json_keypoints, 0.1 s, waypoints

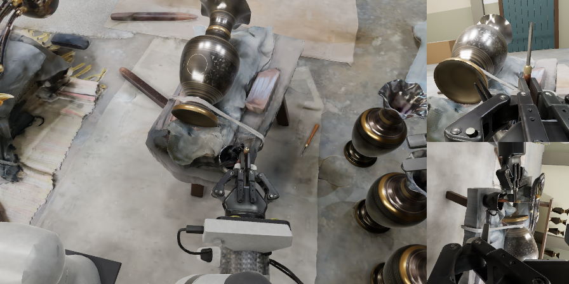R 300 -302 470, -12 90 -42, -9 41 91, 86. L 295 -47 363, 98 17 9, 18 -98 -13, 9. Camera 3 -46 899, 51 11 -86, 22 -98 0
{"right": {"points": [314.9, -410.1, 520.3, 305.3, -324.0, 421.8, 295.4, -280.4, 517.6]}, "left": {"points": [177.2, -67.2, 352.8, 297.6, -60.9, 361.4, 292.4, -32.8, 365.1]}}

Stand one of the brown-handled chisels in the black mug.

{"right": {"points": [314.8, -409.6, 521.1, 304.9, -323.8, 422.7, 295.0, -280.3, 517.4]}, "left": {"points": [179.6, -70.7, 341.6, 299.1, -58.5, 349.7, 295.3, -39.0, 352.0]}}
